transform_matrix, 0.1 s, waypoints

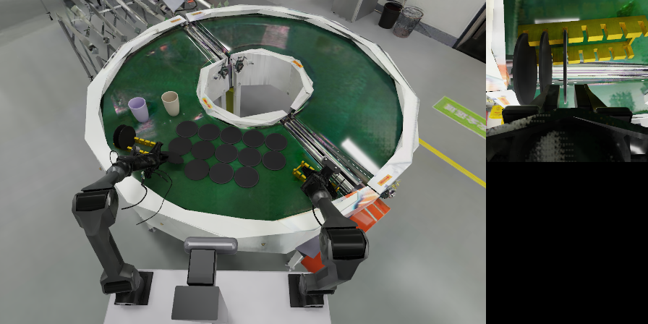R 373 -379 128, 53 -42 -74, 70 71 10, 15. L 497 268 81, 63 -40 -67, -55 38 -74, 4. Camera -147 -47 1011, 56 -2 -83, 1 -100 3
right matrix: -0.480 0.699 0.531 0.373 0.569 0.708 -0.417 -0.379 -0.668 0.102 -0.738 0.128; gripper: 0.015
left matrix: -0.552 -0.550 0.627 0.497 -0.834 0.380 -0.401 0.268 -0.018 -0.744 -0.668 0.081; gripper: 0.004

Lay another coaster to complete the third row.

right matrix: -0.476 0.704 0.527 0.373 0.572 0.703 -0.422 -0.379 -0.668 0.101 -0.738 0.128
left matrix: -0.555 -0.552 0.622 0.497 -0.832 0.375 -0.410 0.267 -0.007 -0.745 -0.667 0.081; gripper: 0.000
